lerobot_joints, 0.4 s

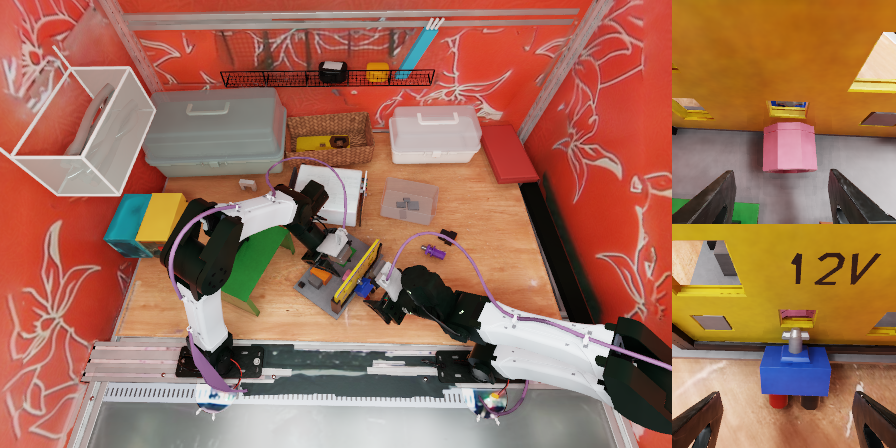R joints 56 57 17 1 -1 0, 157 -62 62, 41 65 -64, 84 -54 -2, 69. L joints -32 110 70 -50 48 90, 222 20 62, -39 -64 -67, -85 52 0, 47. Camera -117 12 845, 51 3 -86, 2 -100 -2
{"right_j1.pos": 55.8, "right_j2.pos": 57.4, "right_j3.pos": 16.9, "right_j4.pos": 0.6, "right_j5.pos": -1.3, "right_j6.pos": 0.4, "right_grip.pos": 74, "left_j1.pos": -32.3, "left_j2.pos": 110.0, "left_j3.pos": 70.0, "left_j4.pos": -49.5, "left_j5.pos": 48.1, "left_j6.pos": 89.8, "left_grip.pos": 50}

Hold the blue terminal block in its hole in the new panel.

{"right_j1.pos": 56.3, "right_j2.pos": 57.1, "right_j3.pos": 17.4, "right_j4.pos": 3.7, "right_j5.pos": 1.6, "right_j6.pos": 1.2, "right_grip.pos": 75, "left_j1.pos": -32.6, "left_j2.pos": 110.4, "left_j3.pos": 70.4, "left_j4.pos": -49.9, "left_j5.pos": 48.9, "left_j6.pos": 89.3, "left_grip.pos": 50}
